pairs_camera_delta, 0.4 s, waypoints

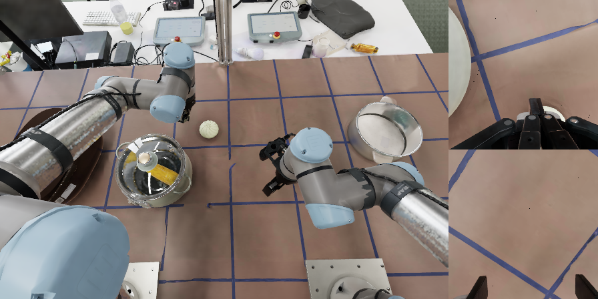R 186 113 702, 3 41 91, 80 -56 22, 88. L -145 -123 806, -10 36 93, 24 -89 38, 0. Camera 803, -4 -40 -91

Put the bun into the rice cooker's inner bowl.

R: position x=+0 y=+0 z=+0 | L: position x=+79 y=+2 z=+18 rotation rx=-2.8 ry=+8.5 rz=-0.9 grip=-1
